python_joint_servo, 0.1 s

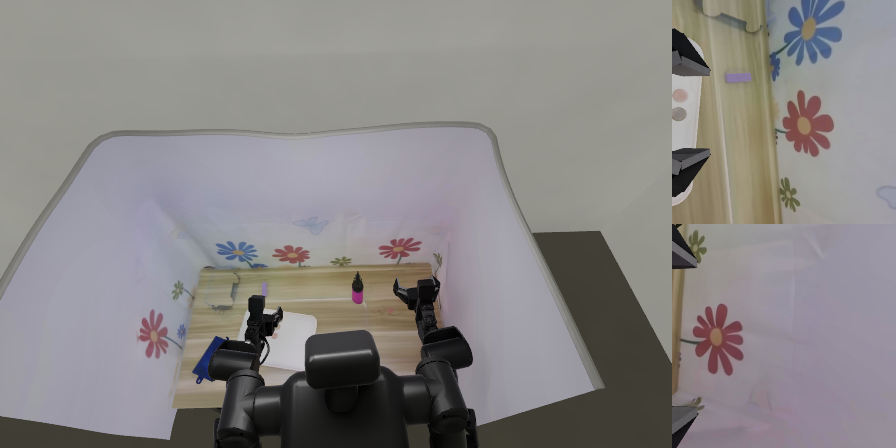R joints 21 -10 -14 -160 -23 62 -9, 402 -270 305, 95 -2 -30, -1 -100 4, 107. L joints 17 11 11 -159 24 87 5, 358 233 200, 76 -10 -64, -13 -99 -1, 66. Camera -113 5 1388, 57 -2 -82, -6 -100 -2
right.servo_j([0.375, -0.183, -0.246, -2.789, -0.402, 1.077, -0.160])
right.gripper.move(0.107)
left.servo_j([0.303, 0.200, 0.192, -2.776, 0.416, 1.514, 0.086])
left.gripper.move(0.066)

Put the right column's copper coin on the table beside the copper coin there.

left.servo_j([0.195, 0.326, 0.300, -2.575, 1.111, 1.563, 0.696])
left.gripper.move(0.036)
